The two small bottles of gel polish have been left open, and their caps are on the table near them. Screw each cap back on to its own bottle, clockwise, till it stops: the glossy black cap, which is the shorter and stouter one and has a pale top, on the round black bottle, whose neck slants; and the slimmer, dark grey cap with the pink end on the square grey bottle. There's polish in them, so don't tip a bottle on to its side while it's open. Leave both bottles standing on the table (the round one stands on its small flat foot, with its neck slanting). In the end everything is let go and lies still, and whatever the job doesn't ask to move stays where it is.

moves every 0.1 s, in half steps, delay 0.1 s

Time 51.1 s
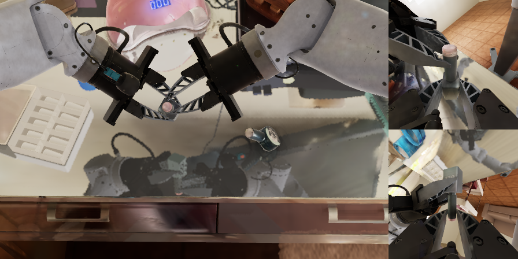C561 R484679353414544475545543422016e581620309 L488694359577561484451541423027e418609308

R504502500499532518490 L504498498499470484490
R506502498499532518490 L504496498499472484490
R504502498499532518490 L504494496499472484490
R504502498499532516490 L504496496499472484490
R504502496499532516490 L504496496499472482490
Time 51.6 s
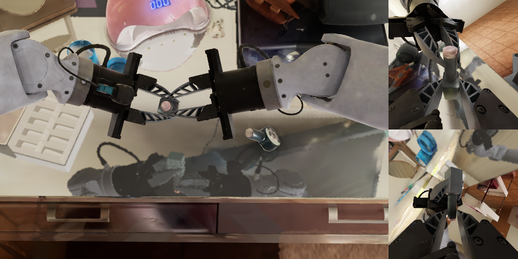C561 R483679354404529502513548413016e591623302 L488694361586550507480546414027e409610302

R504502496499534518490 L504496496497472482490
R504506496497534518490 L504498494497472484490
R504506494497532516490 L504498494499474484490
R502506494499532516490 L504498494499472484490e489498489
R502506494499532516490 L502498496497472484490e494496494
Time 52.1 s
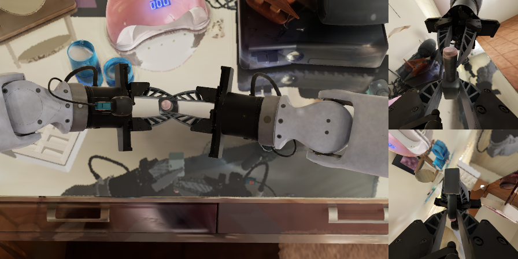C561 R483679355406513532478548415016e597628297 L488693362588536531511547412027e402612297

R502504494497530518490 L502498496497474484490
R502502496499530518490 L502498498499472484490
R500506494499532516490 L500502498499470486490
R498506494497532516490 L498502498499472484490e504504504
R498504494497532518490 L498500498499472484490e511500511
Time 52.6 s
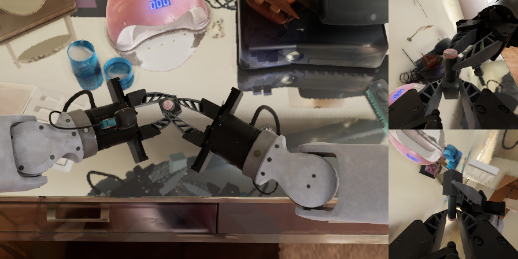C561 R484678355418499558447542426016e597637295 L489691362582524552540543419027e400614295

R498506496499532518490 L498504498497472486490
R498508496499530518490 L498504500497470486490
R498508496499530516490 L496504500497470486490
R496506494497518510490 L498502498498484492490e517502517
R496506496498506502490 Le517492515
